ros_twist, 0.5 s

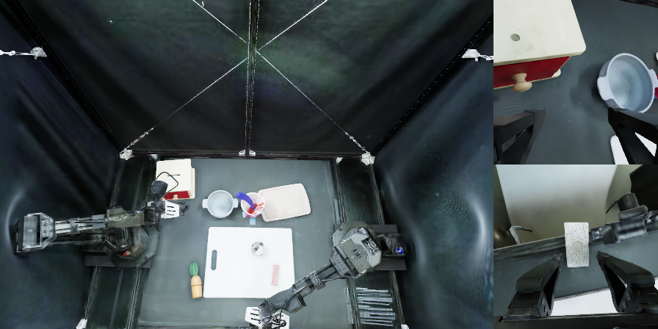R -290 -69 31, -32 7 -95, 19 98 1, 53. L 138 269 111, 48 -46 -75, -20 -89 41, 62. Camera -211 20 1212, 44 -1 -90, 1 -100 2

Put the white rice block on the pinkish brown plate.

right_twist: {linear: {x: -0.004, y: -0.003, z: -0.009}, angular: {x: -0.01, y: 0.00, z: 0.00}}
right_gripper: {position: 0.000}
left_twist: {linear: {x: 0.000, y: 0.000, z: 0.000}, angular: {x: 0.00, y: 0.00, z: 0.00}}
left_gripper: {position: 0.062}
